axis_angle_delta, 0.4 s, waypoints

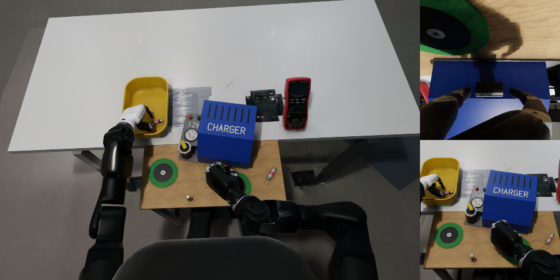R 412 -18 54, 80 -16 -58, 19 98 -1, 48, tips -5 79 170, -6 148 178, -16 96 119, -34 97 119, -51 98 109. L 607 227 22, 15 -36 -92, 97 22 7, 22, tips -14 96 169, -15 144 176, 1 103 121, 22 107 121, 38 109 117. Camera 154 -11 853, 40 3 -91, -2 -100 -5

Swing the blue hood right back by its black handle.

right position: 0.3 0.0 0.1; rotation: 0.39 -0.92 0.09 0.6; gripper: 5.4; thumb: 0.0 0.0 0.0; index: 0.0 -0.1 0.0
left position: 0.0 0.2 0.1; rotation: 0.82 0.24 0.53 0.3; gripper: 2.8; thumb: 0.0 0.0 0.0; index: 0.0 -0.1 0.0
